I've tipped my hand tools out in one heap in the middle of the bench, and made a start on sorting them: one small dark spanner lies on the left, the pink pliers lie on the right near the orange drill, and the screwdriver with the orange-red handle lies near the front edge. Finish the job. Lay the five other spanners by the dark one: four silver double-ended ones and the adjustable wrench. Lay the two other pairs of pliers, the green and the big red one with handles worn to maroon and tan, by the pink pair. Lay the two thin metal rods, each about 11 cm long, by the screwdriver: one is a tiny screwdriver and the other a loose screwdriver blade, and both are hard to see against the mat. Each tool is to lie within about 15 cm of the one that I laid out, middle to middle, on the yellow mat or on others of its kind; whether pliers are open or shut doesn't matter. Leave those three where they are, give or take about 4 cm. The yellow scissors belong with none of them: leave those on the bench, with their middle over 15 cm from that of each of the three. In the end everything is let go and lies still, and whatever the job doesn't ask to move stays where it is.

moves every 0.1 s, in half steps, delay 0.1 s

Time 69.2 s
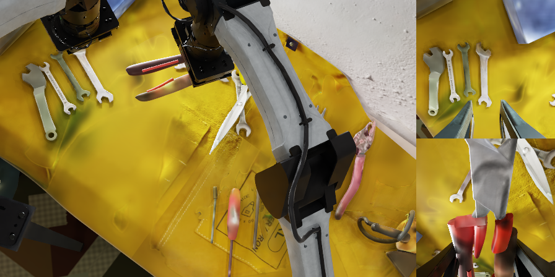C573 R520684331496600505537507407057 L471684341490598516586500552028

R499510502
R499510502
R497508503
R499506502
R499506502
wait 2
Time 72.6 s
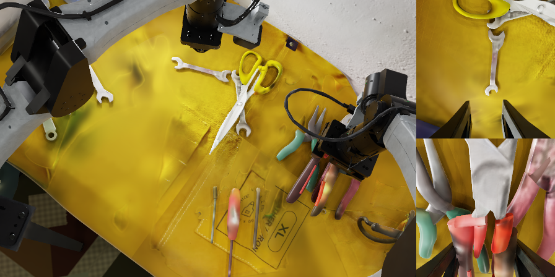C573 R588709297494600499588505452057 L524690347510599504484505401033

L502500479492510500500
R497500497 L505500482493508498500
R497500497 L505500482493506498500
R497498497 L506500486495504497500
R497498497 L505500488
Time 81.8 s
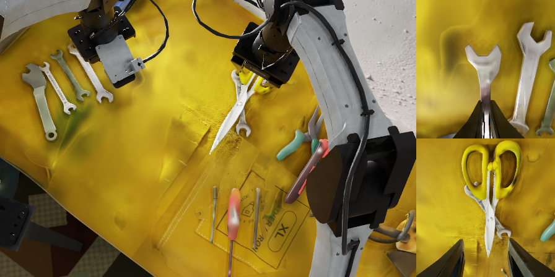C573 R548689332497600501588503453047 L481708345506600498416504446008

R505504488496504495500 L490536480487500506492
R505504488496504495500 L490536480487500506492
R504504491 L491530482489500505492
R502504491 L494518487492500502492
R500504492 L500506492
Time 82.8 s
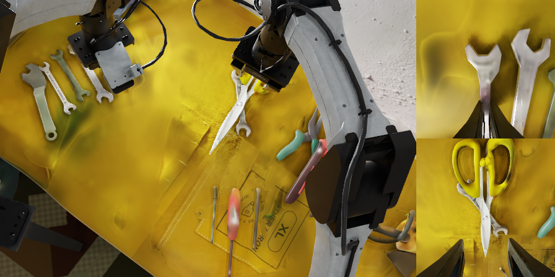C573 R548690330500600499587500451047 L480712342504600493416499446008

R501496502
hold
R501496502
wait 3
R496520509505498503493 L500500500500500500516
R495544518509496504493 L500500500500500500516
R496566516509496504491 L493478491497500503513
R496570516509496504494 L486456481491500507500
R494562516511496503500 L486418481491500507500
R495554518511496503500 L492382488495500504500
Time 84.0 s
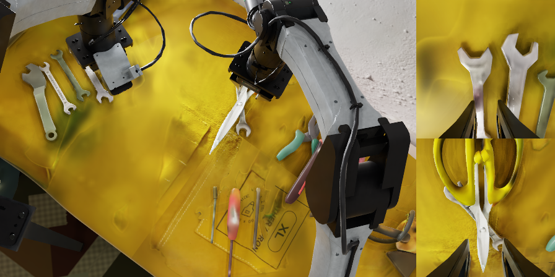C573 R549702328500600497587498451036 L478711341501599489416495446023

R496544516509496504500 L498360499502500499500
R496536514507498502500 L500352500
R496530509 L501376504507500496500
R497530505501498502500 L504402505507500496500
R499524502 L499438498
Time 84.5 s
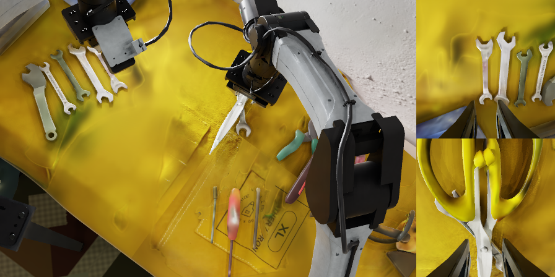C573 R549709329500600499588500452036 L480691343503600491416497446023

R499518504 L497456497
R499518502 L497468497
R499518502 L499470498
R498518501 L501470502507500496500
R498518501 L501470504507500496500
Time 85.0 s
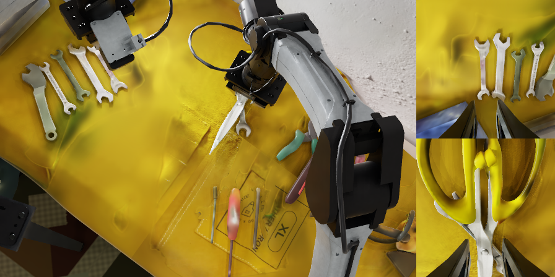C573 R549709329499600500588500452036 L480688342502599489416496446023

R500518500 L503472503507500496500
R499516498 L503478503505500496500
R499512498 L501490502
R499506496
hold
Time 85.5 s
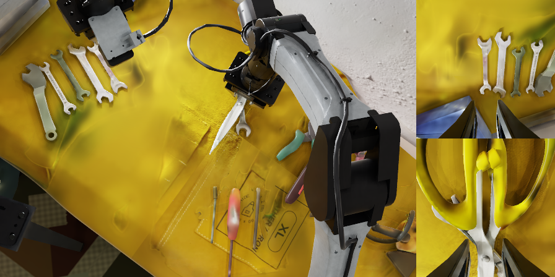C573 R548712329499600499588500453036 L480684343504600492416499446023

hold
hold
hold
R500498500502500499464
R500498500502500499464
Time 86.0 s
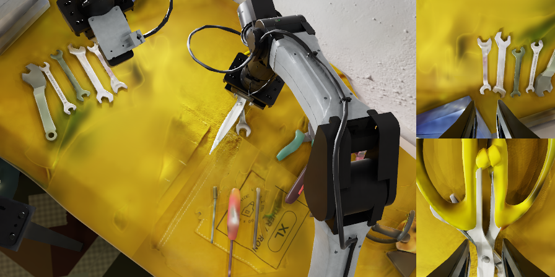C573 R548712329499600499588500453028 L480684343504600492416499446023

R500498500501500498480
R502498499499500498480
R502498501499500498480
R503482495
R505466488495500497490
R506446486493500498490
R506428484493500496490
R503402495
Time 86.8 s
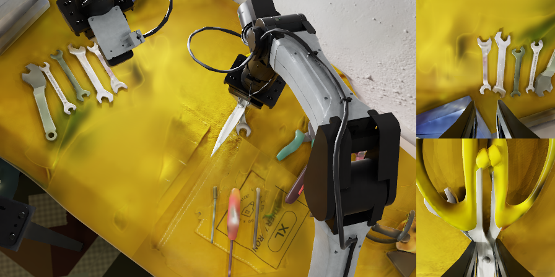C573 R549710327500600495588498453020 L480684343504600492416499446023

R502384499
R501386510508500500490
R500396515511500501490
R500420508511500501490
R501440504508500500490
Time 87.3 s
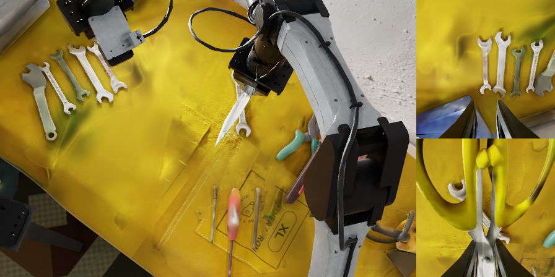C573 R548697329499600496588498453020 L480684343504600493416499446023

R502456499506500500490
R503458503508500500490
R500458506511500501490
R500458508511500501490
R500460508511500501490
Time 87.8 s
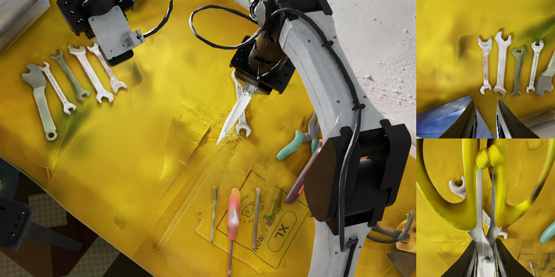C573 R548695328500600495588498453020 L480684343504600493416500446023

R500470508508500500490
R501486504
hold
R499508498
R499506498
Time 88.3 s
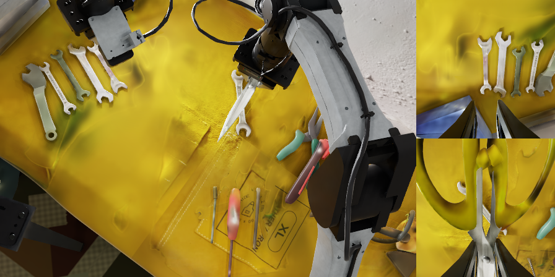C573 R548690329499600500588500453020 L480684343504600493416499446023

R499508498
R499506498
R500506500
R500506500
R500506500
R500506500
R499506498
R476508494496484501490
R454510490496468501490
R415514485496440501490
R387518482496420501490
R383528489498408501490
R393536497498406501490
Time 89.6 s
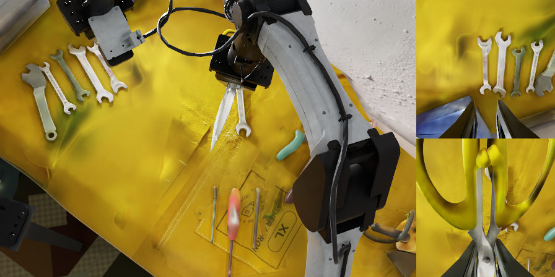C573 R535690327499600500598500480020 L480684343504600493416499446023

R426556504501434502490
R451574512503462503490
R477588507501482502490
R489596505498492501490
R495584505
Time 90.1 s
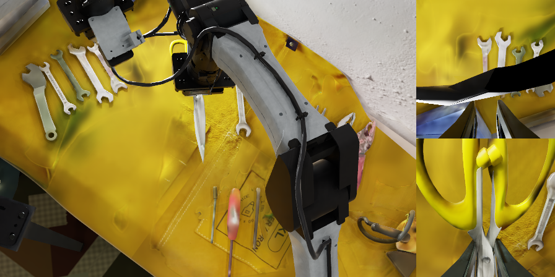C573 R523700326499600500599501513020 L480684343504600492416499446023

R497568503498496501490
R497552503
R498546501496498501490
R498538499
R499532498
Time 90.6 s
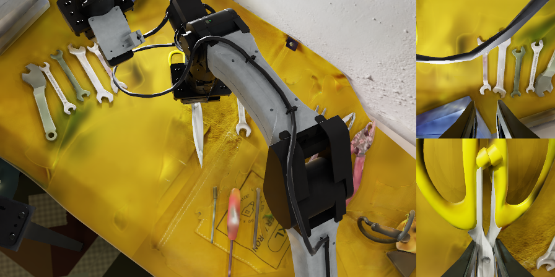C573 R523708326500600499599500514020 L480684343504600492416499446023

R499528498
R499524498
R499524496
R499524496
R499522496
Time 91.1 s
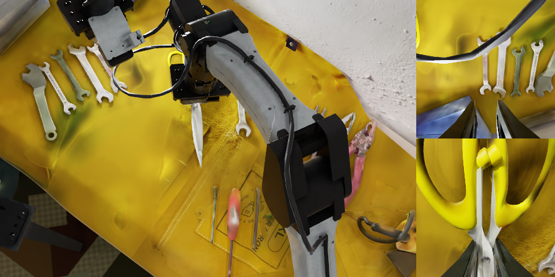C573 R523709326500600499599500514020 L480684343504600492416499446023

R501516496
R499506498
hold
hold
hold
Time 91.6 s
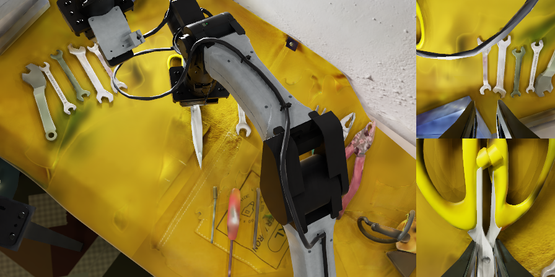C573 R523712326500600498599500514020 L480684343504600492416499446023

R499500498500500500516
R499500498500500500516
R501500498500500500514
hold
hold
hold
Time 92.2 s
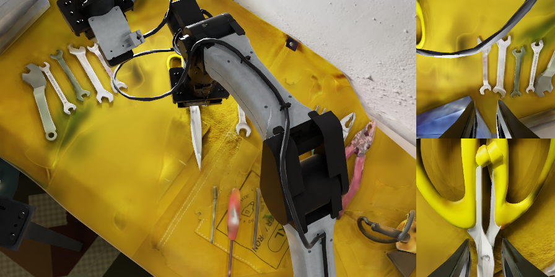C573 R523712325500600497599500515035 L480684343504600492416499446023

R506470490495500497500
R511444478490500494500
R510402485493500496500
R505370495499500498500
R530372489507506502500 L526502497506504498500
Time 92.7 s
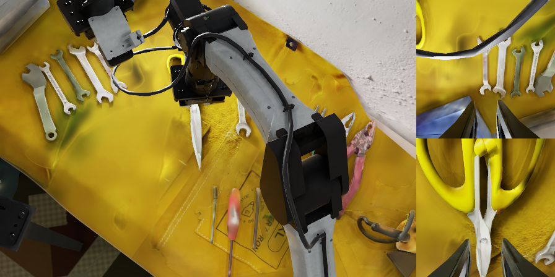C573 R524708324502600494599499515035 L480684343504600492416499446023

R559388475509510504500 L552504494510510497500
R594416449504516501500 L589506483516518498500
R611432446506520500500 L619508473518522497500
R615446443506522500500 L634504473521522494505
R610454442506520500500 L637498478523520492505
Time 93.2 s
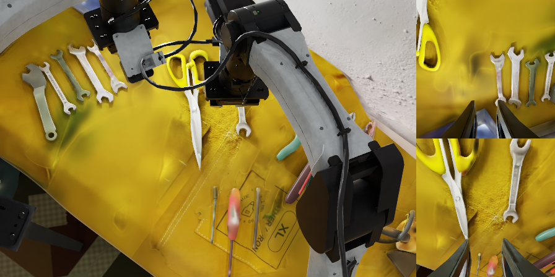C573 R538690316500600495600500505035 L492687338503600496410501457024

R609456444509520502500 L632496482524518491505
R609456444508520500500 L632496482524520491500
R608456442508518500500 L631496478523520493500
R608458442508518500500 L632496475523520493500
R608462440506516500500 L630496474521520492500
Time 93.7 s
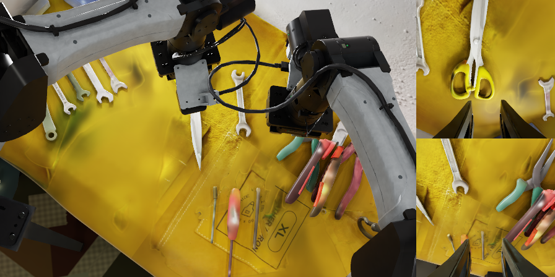C573 R561684303499600496599501489035 L519690331507600506404508475029

R607464439506516498500 L623498472519520495500
R585468449506510498500 L602496478517516493500
R565474459504506499500 L582494481515512494500
R535480476 L543490490509506495500
R515486485 L522486496507502496500
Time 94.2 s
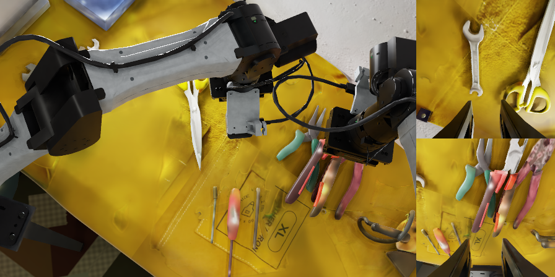C573 R580679295498600499597501476035 L540692325512598514401514489029

R501490489 L507486502
R499490490 L505486505
R499490490 L505486503
R500490492 L507486502
R500490492 L507486502
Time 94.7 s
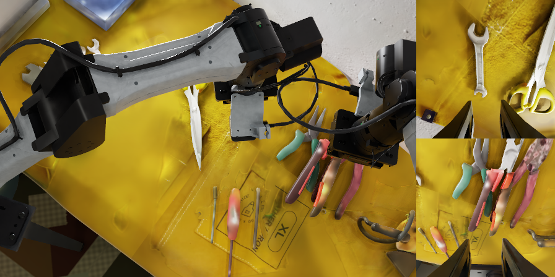C573 R582679293498600499597502477035 L542692324512598515401514491029

R501492496 L507486502
R501496498 L506488500
L504492499
L502494499
hold
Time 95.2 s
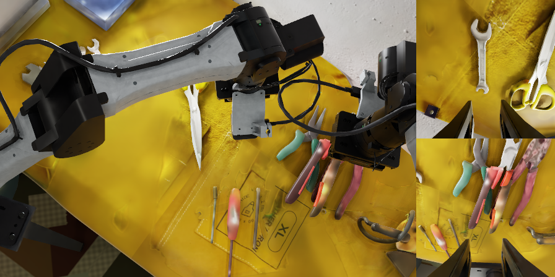C573 R581678293498600499597502477035 L543691325513598517402515491029

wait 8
L512520499500502500500
L524544495502506501500
L530568496503508503494
L531594493502510508494
L524608497499508511500
L515606502497506511500
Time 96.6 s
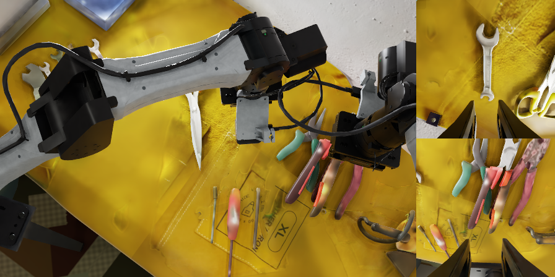C573 R582678292499600499597501477035 L546697324513598517401515492024

L508586506498504509500
L506570507500506506500
L504558505500506506500
L499558504498504509500
L494556502498504509500
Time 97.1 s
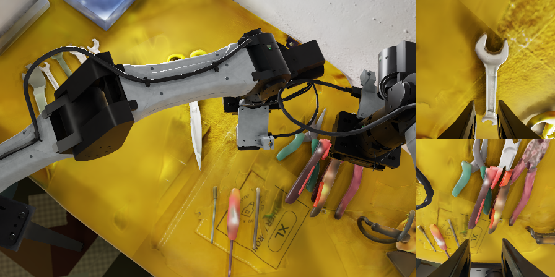C573 R582678292499600499597501477035 L548706324511598516401512493024

L494546502498504509500
L496534501500504506500
L494532500500504506500
L496532499500504506500
L494532500500504506500
L493532498498504507500
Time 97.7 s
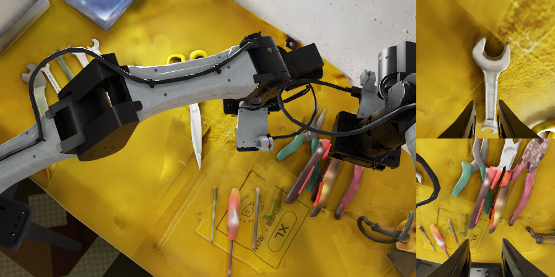C573 R582678293499600499597501477035 L548709324510598516401511493024

L493526498497504505500
L493516498
L496506499
L496504499
L496504499
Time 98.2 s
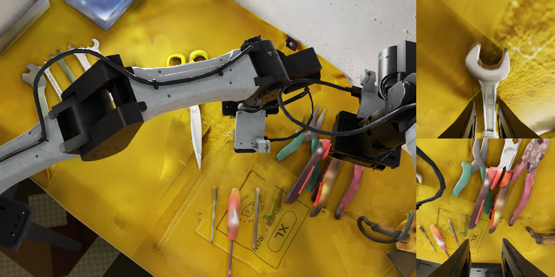C573 R582678293499600500597501477035 L548712324509598516401509495024

L496504499
L496504499
L496504499
L496504499
L496504499
L496504499
L496504499
L496504499499498502476
L496504499499498502476
L502502499499500498488
L504502499499500498488
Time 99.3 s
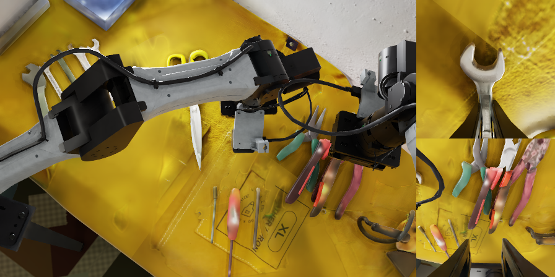C573 R582678293499600500597501477035 L547713324507599515400508495012

L502502499500500500488
L497488497499500502490
L493472496497500503490
L494450493
L496430493499498498490
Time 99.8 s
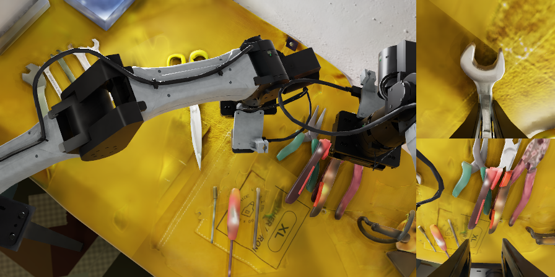C573 R582678293499600500597501477035 L547712324507599515400508495012

L497402490502498493490
L496384487506498490490
L503372489506500484490
L514358492510498476490
L518372497510498476490
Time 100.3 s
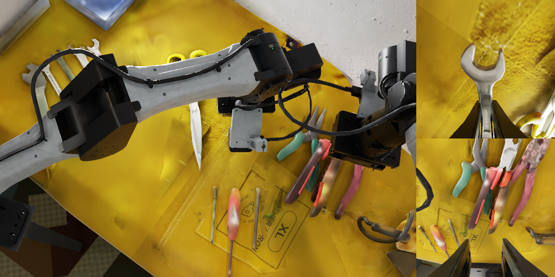C573 R582678293499600500597501477035 L544706323503599513400504495012

L518396497509498479490
L513422496506498484490
L511434495505498488490
L511434495505498488490
L513434496506498486490
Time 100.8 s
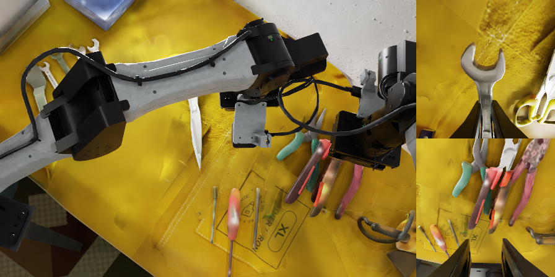C573 R582678293499600500597501477035 L544699323507599515400508495012

L510448497505498488490
L505462496504498493490
L502478501
L501494502
L501500504
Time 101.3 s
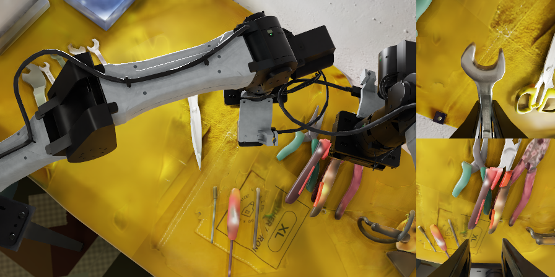C573 R582678293499600500597501477035 L546691322512598517401514495012

L501502504
L501502502
L501504502
L501506502
L500506500
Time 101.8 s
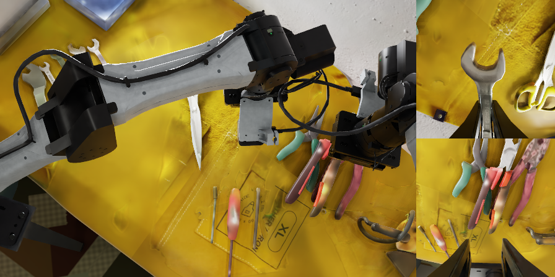C573 R582678293499600500597501477035 L546691322512598518401514495012

L500506500
L500506500
L500506500
L479506512498494501490
L459506524499486498490
L416504534496476501490
L392486551498466499490
L381478563499460496490
L376482562498460499490
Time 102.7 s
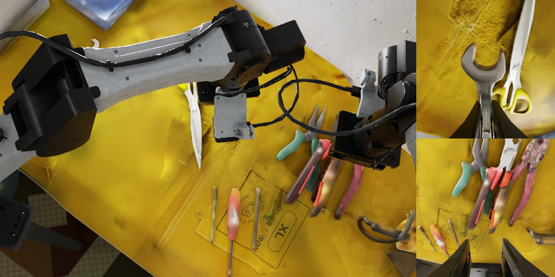C573 R582678293499600500597501477035 L530694326504599515402507483012

L376494554497462503490
L374502548495462505490
L374506548495462505490
L377504549497460503490
L405522546500468500490
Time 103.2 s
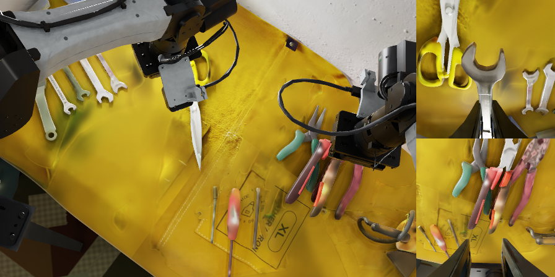C573 R582678293499600500597501477035 L504694337496599512410502457012

L432542540501476498490
L467570522501488498490
L486586510
L497576503501500498490
L499564502500500500490
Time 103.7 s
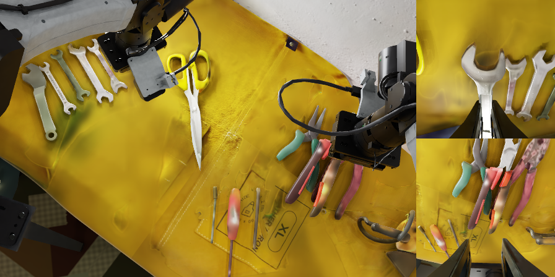C573 R582678293499600500597501477035 L491703341494599511416501446012

L498554501497500503490
L493554496495500505490
L488546493493500506490
L487538491493500506490
L490528494493500506490
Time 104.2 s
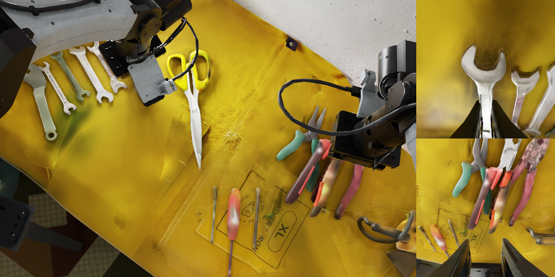C573 R582678293499600500597501477035 L492709342495599512416502446012

L490526494493500506490
L490526493493500506490
L490524493493500506490
L490520494495500504490
L493514496
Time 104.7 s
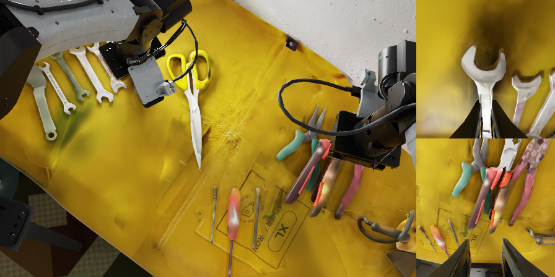C573 R582678293499600500597501477035 L491711341494599511416500446012

L495508497
L498504499
hold
hold
L499502498500500500516
L499502498500500500516
